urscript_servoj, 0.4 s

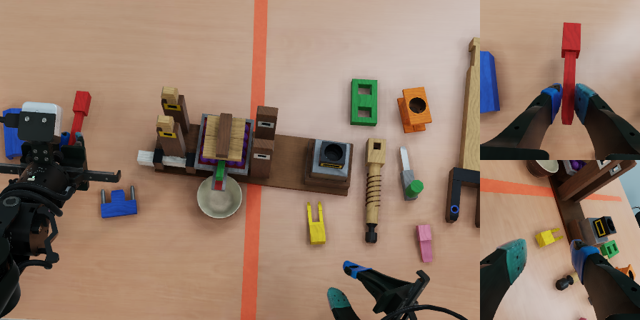R joints -22 46 -48 80 -18 -30 26, 143 -119 84, 71 60 -38, 65 -36 67, 35. L joints -5 -41 38 69 -53 7 4, 324 235 55, 75 -8 -66, -7 -100 5, 9. Camera 44 4 914, 29 1 -96, 3 -100 0
servoj([-0.3898, 0.8023, -0.8309, 1.3943, -0.3116, -0.5160, 0.4536]) # right
rq_move(160) # right
servoj([-0.0851, -0.7181, 0.6586, 1.2042, -0.9192, 0.1271, 0.0613]) # left
rq_move(230) # left

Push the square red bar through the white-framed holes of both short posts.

servoj([-0.4249, 0.7807, -0.7656, 1.3974, -0.3454, -0.4812, 0.4627]) # right
rq_move(156) # right
servoj([0.0475, -0.9140, 0.6444, 1.5586, -1.0158, 0.1353, 0.2333]) # left
rq_move(255) # left
